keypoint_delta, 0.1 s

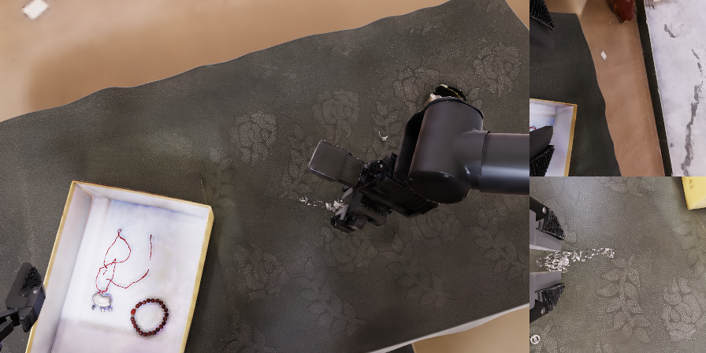R 138 1099 239, -25 96 8, 39 2 92, 24. L -368 868 116, -2 58 81, 100 4 0, 82. Camera 1165, 0 97 26, 100 0 0

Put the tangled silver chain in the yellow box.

R469473477493495515475496477
